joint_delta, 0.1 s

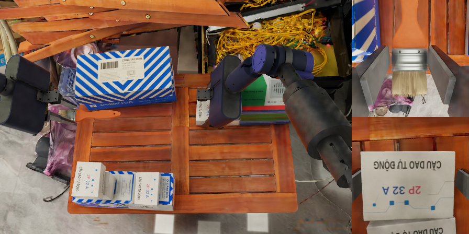R joints 158 -90 -110 4 45 58 -88, 637 -90 28, 5 34 -94, 100 -1 5, 90. L joints 54 79 -72 -68 -44 84 56, 564 248 132, 4 -46 -89, -100 -10 0, 36. Camera 270 -94 884, 37 9 -93, 8 -99 -7

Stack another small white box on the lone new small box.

R505498501515504497489500 L500500500500500500500464
